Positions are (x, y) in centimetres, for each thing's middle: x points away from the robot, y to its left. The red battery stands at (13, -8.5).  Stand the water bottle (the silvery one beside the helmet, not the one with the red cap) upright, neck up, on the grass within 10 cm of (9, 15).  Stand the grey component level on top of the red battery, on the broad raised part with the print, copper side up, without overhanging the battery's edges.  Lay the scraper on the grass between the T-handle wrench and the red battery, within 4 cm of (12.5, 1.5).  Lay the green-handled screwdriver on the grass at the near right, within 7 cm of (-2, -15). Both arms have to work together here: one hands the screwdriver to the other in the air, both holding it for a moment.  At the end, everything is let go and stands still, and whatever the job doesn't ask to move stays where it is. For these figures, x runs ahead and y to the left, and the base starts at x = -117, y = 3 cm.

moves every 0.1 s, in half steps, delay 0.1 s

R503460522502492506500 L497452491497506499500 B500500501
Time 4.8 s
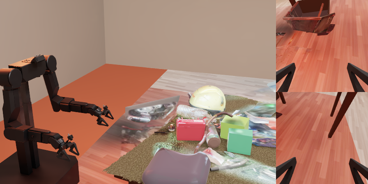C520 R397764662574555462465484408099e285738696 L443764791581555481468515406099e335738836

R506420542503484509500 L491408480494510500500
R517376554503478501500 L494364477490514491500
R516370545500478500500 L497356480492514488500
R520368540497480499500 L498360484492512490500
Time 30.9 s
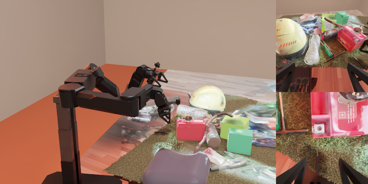C520 R540696651538592496490500401057e486638594 L539660717579542456451501413099e478707774

R470520516500494498500
R479516513502496498471
R487518508501498496471
R481526510500496498484
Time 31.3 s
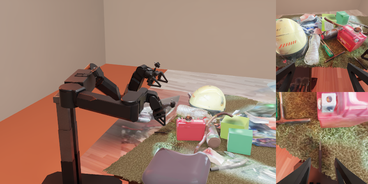C520 R535701653540592497492500400027e486643594 L539660717579542456451501413099e478707774

R485522506
R489514507
R491512505
R489512507
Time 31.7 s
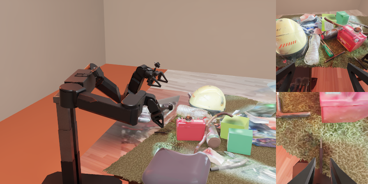C520 R533706654540592497492500400026e486647594 L539660717579542456451501413099e478707774

R491510507
R491510509
R493508507
R495502509
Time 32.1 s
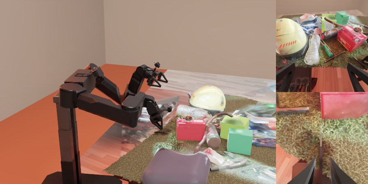C520 R532708654540592496492500400026e487649594 L539660717579542456451501413099e478707774

R499496506
R499494506
R499494506
R499494506
R501496506
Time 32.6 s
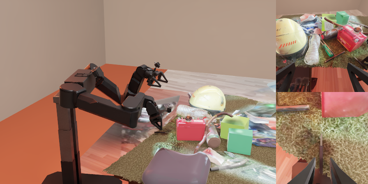C520 R531708654540592497492500400026e487650594 L539660717579542456451501413099e478707774

R500496504
R500496504
R500498504
R500498504
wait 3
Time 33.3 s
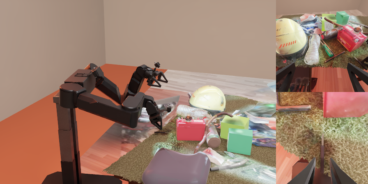C520 R531708655540591497493500400026e487650594 L539660717579542456451501413099e478707774

hold
R500504500
R500510500
R498512500
R496518500
R496518500
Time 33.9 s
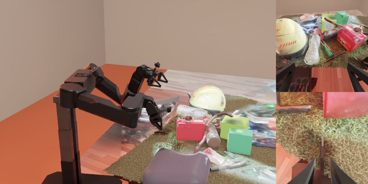C520 R532709655541591497493500400026e487651594 L539660717579542456451501413099e478707774

R496516500
R496518500
R498518500
R498516500
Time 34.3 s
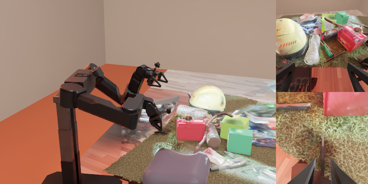C520 R531711655541591497493500400026e487653594 L539660717579542456451501413099e478707774

R498518498
R500518498
R498518498
R500518498
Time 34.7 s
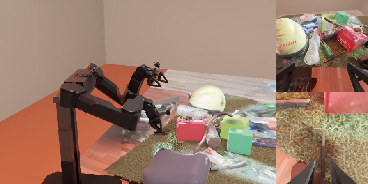C520 R531714655541591497493500400026e487655594 L539660717579542456451501413099e478707774

R502518498
R498518498
R500518496
R501520496
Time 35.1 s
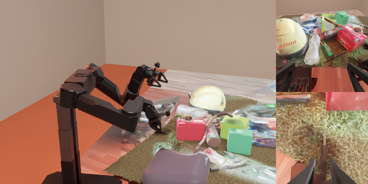C520 R530715656541591498494500400026e487656594 L539660717579542456451501413099e478707774

R501524496
R500530496
R500500500500500500500
R500500500
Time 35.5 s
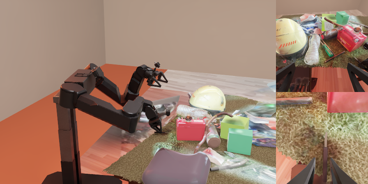C520 R531715656543590499494501400027e486657594 L539660717579542456451501413099e478707774

hold
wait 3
R502502500500500500473
R500502500500500500473
R500502498500500500486
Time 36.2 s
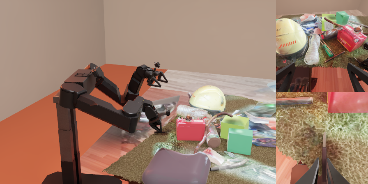C520 R531715656543590499495501400006e486657594 L539660717579542456451501413099e478707774

R500502498500500500494
R500502498500500500494
R500502498500500500494
R500486496
R500472496
R501434496
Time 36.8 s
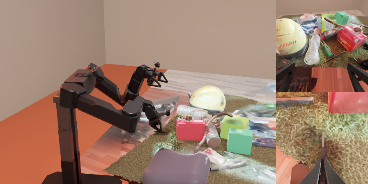C520 R531715656542591499495501400006e487654594 L539660717579542456451501413099e478707774

R505400495
R510416499499500492494
R504460500
R494496501
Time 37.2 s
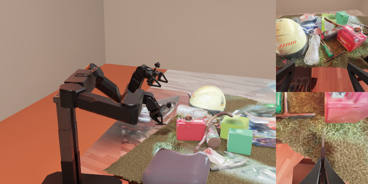C520 R532701656544590498493501400006e487646594 L539660717579542456451501413099e478707774

R494500501
R494500501
R494500501
R496500500
hold
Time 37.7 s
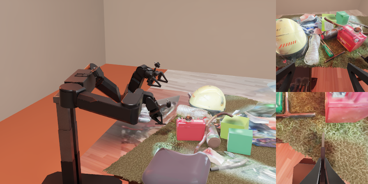C520 R532702656544590498494501400006e487646595 L539660717579542456451501413099e478707773

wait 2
R522494517498498500494
R547488534494498503494
R562484543492500501494 Le500474534
R577474537493502495494 Le500466546
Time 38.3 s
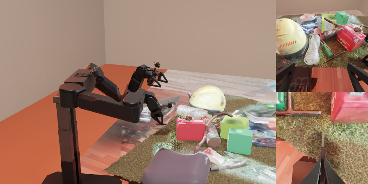C520 R536702662540591497498498400006e489644600 L540660715579541454450497413099e478706775

R582480526494504497494 L497502506506498499500
R577488517494506499494 L498490502
R582486514494504497494 L498492496e501464540
R586488508495504495494 L500496498e500452552
